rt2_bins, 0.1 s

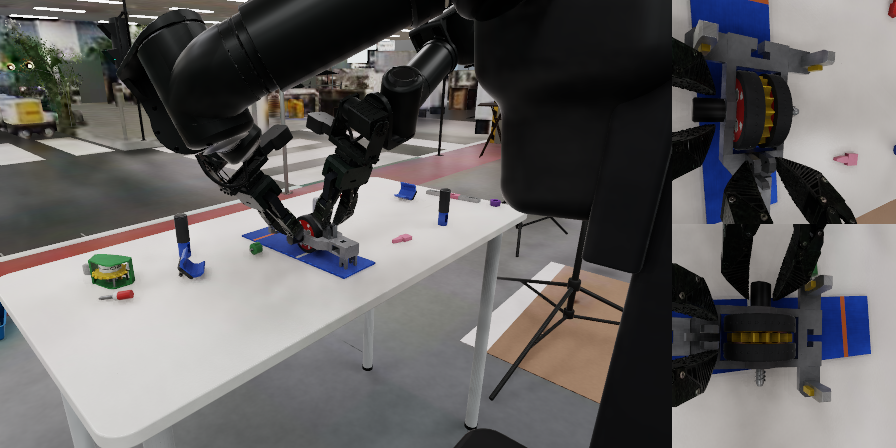R 398 12 79, 38 -3 -93, -6 -100 0, 31. L 460 62 53, -6 -58 -81, -100 6 4, 30. Camera -232 644 403, 65 -68 -34, -72 -70 0

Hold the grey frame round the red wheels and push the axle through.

0 128 128 128 128 128 128 148 128 128 128 128 128 128 162
